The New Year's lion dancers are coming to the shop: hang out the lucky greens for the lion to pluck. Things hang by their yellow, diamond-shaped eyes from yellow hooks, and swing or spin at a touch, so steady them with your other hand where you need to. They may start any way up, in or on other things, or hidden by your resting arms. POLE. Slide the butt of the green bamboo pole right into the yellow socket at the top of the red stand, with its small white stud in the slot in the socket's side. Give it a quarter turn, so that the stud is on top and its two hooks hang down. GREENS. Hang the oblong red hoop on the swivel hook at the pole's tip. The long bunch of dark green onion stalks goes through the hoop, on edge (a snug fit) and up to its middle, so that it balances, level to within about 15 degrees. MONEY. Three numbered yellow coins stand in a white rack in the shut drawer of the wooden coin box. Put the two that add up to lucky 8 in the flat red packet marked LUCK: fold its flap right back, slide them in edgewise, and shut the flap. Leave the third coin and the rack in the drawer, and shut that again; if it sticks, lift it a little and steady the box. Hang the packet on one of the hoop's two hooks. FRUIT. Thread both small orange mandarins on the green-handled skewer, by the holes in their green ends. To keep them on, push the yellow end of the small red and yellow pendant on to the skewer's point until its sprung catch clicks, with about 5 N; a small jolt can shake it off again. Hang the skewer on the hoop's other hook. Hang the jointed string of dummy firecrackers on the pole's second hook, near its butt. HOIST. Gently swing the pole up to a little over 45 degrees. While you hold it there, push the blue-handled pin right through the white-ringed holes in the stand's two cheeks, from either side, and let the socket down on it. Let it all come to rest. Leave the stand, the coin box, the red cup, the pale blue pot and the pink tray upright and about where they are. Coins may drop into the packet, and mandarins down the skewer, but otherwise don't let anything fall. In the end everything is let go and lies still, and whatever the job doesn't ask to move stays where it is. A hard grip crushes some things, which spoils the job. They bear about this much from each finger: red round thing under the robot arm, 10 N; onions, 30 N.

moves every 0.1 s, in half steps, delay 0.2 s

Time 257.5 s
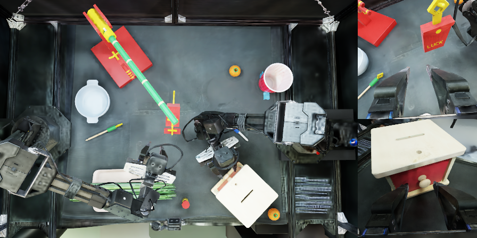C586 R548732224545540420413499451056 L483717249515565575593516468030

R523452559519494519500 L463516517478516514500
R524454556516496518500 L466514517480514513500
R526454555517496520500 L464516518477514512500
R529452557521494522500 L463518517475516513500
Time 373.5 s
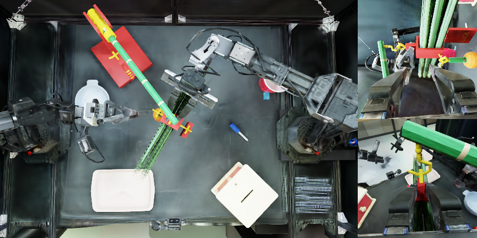C586 R497675263453527416413501549011 L475677270600494495506600496036

R505506492 L486464542490478492500
R505506492 L487460546489478490500
R506506491497500495490 L485450555490474488500
R506506491 L489456545494478490500
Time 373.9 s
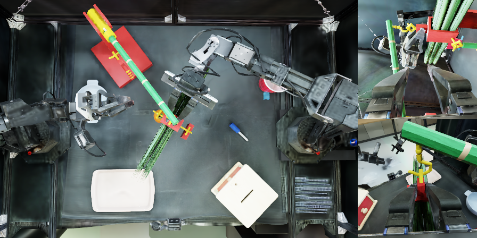C586 R497675262453526416413502549011 L472672278599490509510599489033

R505506492 L489454545494478490500
R505506492 L487450551492476491500
R505506492 L492458536495484492500
R502506496 L497470518498492494500
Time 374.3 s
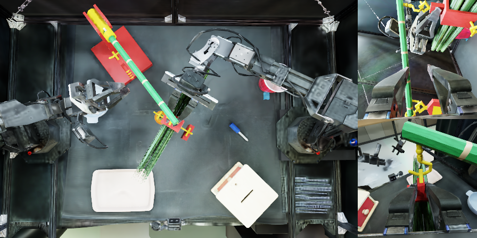C586 R497675262453526416413504549011 L469667287596487524517597485033

R502506499502498499524 L500480507
R502506499502498499524 L502482503
R500504500500500500518 L503482501
L503484501
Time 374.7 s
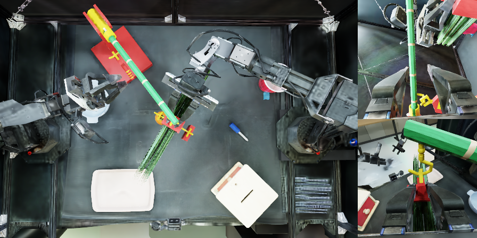C586 R497676261454527415413504549031 L468665289595486528519597483033

L503488501
L502494499
L502496499
hold
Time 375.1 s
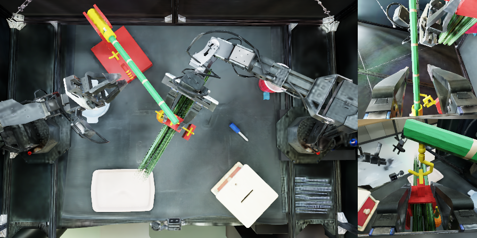C586 R497676261454526415413504549034 L469663289595485528520597485033

hold
R510494522
R521488544
R530474562
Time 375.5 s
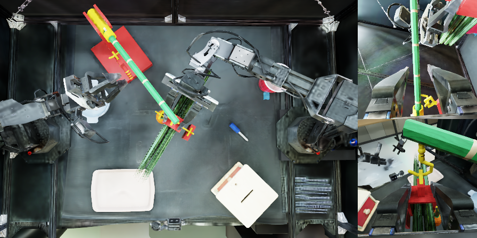C586 R498676261454526415413505549034 L469663289595485528520597485033

R531460570
R531444563500504500500
R529432557502504499500
R521442536
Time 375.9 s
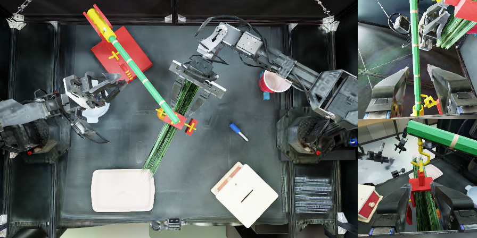C586 R503672271454526415413507549034 L469663289595484528520597485033

R525456517506512491500
R532466506509522480500
R537478498509530473500
R537494498509532470500
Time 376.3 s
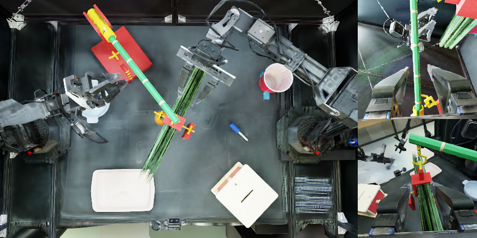C586 R508666275451531418417512554034 L469663289595484528520597485033

R536506496509532470500
R537512495509532470500
R536514493508532471500
R536518493507530470500
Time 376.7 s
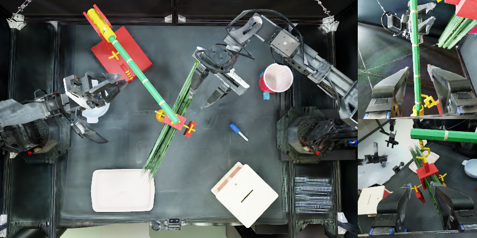C586 R514668275444546431433525570034 L469663289595484528520597485033

R534522490507530470500
R534526490508530469500
R534530490509530470500
R534534490509528470500
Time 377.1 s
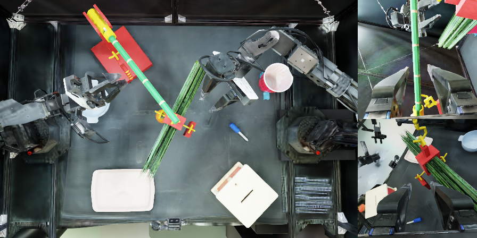C586 R521673274443560443454534582034 L469663289595484528520597485033

R532538491509528470500
R532542491508530469500
R532546491508530469500
R533548493509528470500
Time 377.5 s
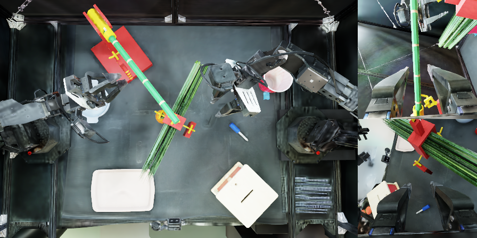C586 R527680272448573456478538590034 L469663289595484528520597485033

R533552496509528470500
R533556496508528469500
R532560494508528469500
R533564493510528467500
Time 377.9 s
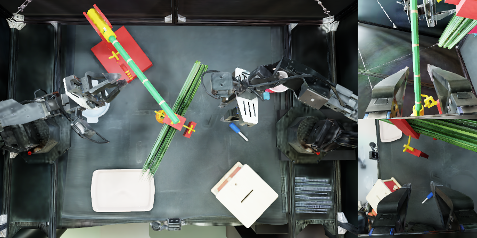C586 R534691270459586470507536593034 L469663289595484528520597485033

R532568494511528469500
R533570496511528469500
R533572496509528470500
R533576496508528469500
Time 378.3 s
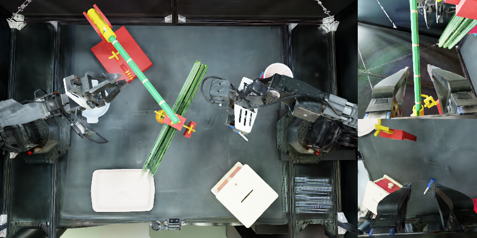C586 R540702268471593479528529591034 L469663289595484528520597485033

R521554499506518480500
R519554497506516480500
R522564498507520477500
R518554498506516480500
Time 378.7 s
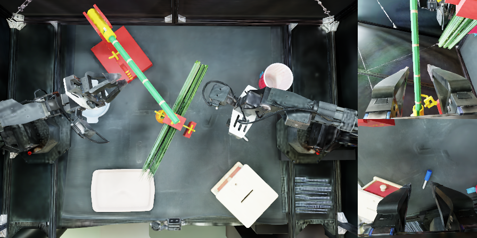C586 R545712267483597485545521587034 L469663289595484528520597485033

R518556498506514480500
R518558498506516480500
R518560498507516481500
R512542500506510487500
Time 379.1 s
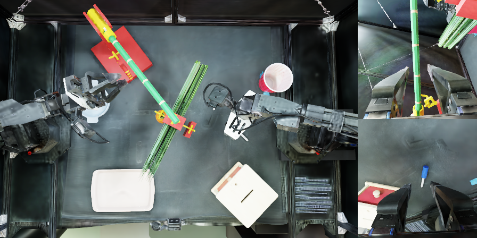C586 R549722266495599488557512581034 L469663289595484528520597485033

R510536501505508490500
R510532501504508491500
R507530500504508491500
R506526501502506492500
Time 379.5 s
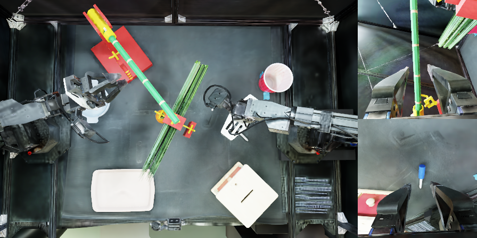C586 R551729265502600490563506577034 L469663289595484528520597485033

R506522501503504493500
R506522501503504493500
R506520501503504493500
R506520501504504495500
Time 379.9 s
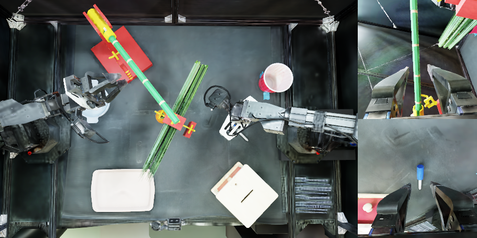C586 R553732265506599491566503575034 L469663289595484528520597485033

R503516501502504496500
R501512502
R501506502
R499504503
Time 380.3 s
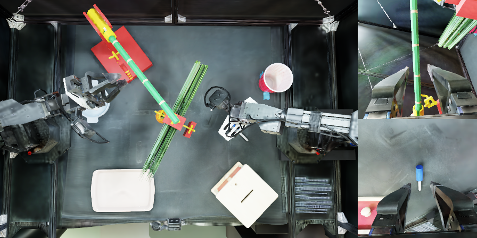C586 R553735265508599491568501573034 L469663289595484528520597485033

R498504504
R499504503
hold
hold
hold
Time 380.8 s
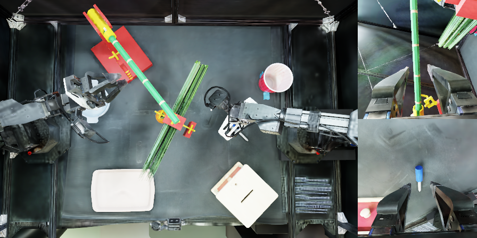C586 R554735265509599491568500573034 L469663289595484528520597485033

hold
R500522500
R501538497502498499500
R502540496
R502534496
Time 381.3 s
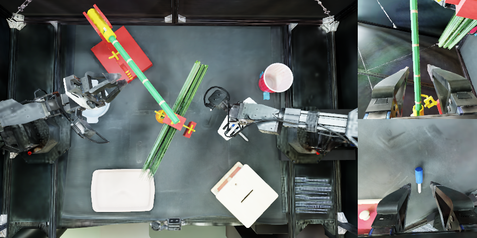C586 R553739265509599492568500573034 L469663289595484528520597485033

R503532498
R503528498
R502522496
R502518496
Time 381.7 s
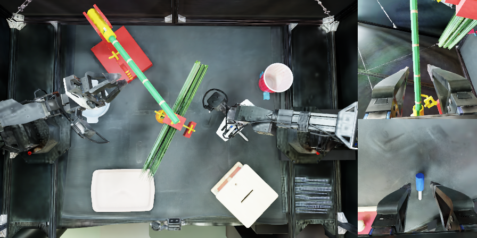C586 R554745265509599493568499574034 L469663289595484528520597485033

R503518498
R503518498
R503518498
R502512499
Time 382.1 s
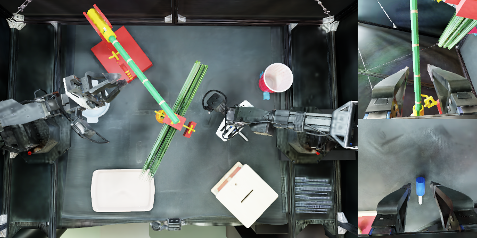C586 R554747264509599493568499574034 L469663289595484528520597485033

R503506498
hold
hold
hold
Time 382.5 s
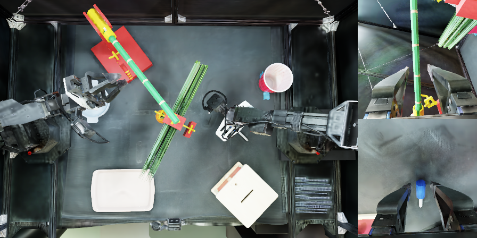C586 R554749264509599493568499574034 L469663289595484528520597485033

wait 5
R500500500498498501466
R500500500498498501466
R498500501500500500481
R499500503500502500485
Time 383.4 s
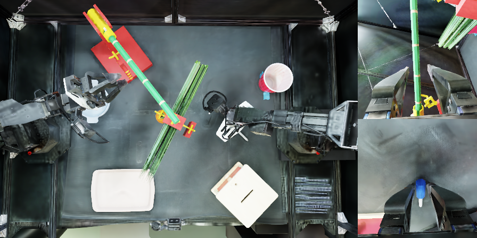C586 R554749264509599492567500574016 L469663289595484528520597485033

R498500501500500500485
R498500501500500500485
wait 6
R498476501 L519496504499502506500
R498454501 L537488510495504508500
R488454510500512507490 L549486514494504509500
R481466522500522512490 L552484514494502509500
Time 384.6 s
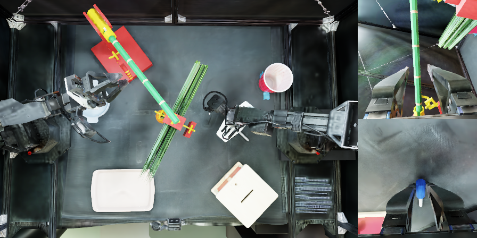C586 R555746264511599492567499575016 L471662290595487527518597484033

R476474532501532516490 L547490510495502508500
R472476537500536519490 L540492507
R465476542500538522490 L524494504498500501491
R465476546501538521490 L510496501499500498491
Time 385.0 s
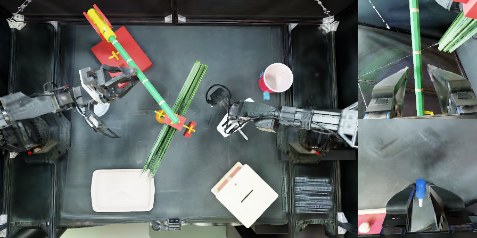C586 R552742268503600490578504563016 L480661292596492526513597482033

R463476550502540522490 L504496500499500498491
R461476551502540522490 L502494499501500497495
R459478555503538524490 L500492500
R458480557503538524490 L499490498
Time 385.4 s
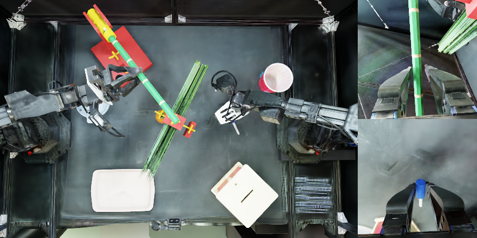C586 R548740276490599492590512543016 L481661293596493527513597481021

R456478561506538525490 L500490500498502497500
R456478564506536525490 L500488500
R455480567508534523490 L498486501495500496500
R454484570509534525490 L496484505495498496500
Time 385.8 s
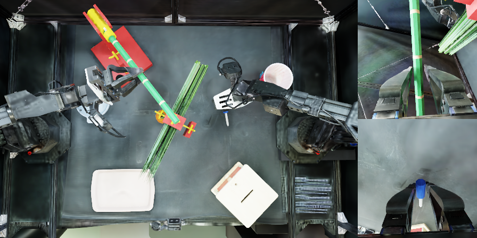C586 R542737285477597497595523522016 L482660292596492526513597480021

R452486573511532524490 L494482506494498494500
R452484573511532524490 L494480506493500493500
R450484575512530526490 L493472507492500491500
R450480577514528526490 L491468508492498491500
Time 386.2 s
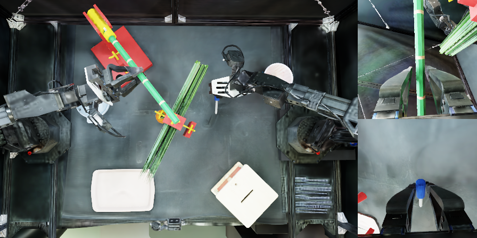C586 R535736297465593508594535503016 L481660292596492526514596477021

R448480578514526526490 L489458509492498488500
R446476579516524528490 L487448513490498485500
R445474578516522528490 L484440515491498482500
R443470577517522530490 L482430516492496479500
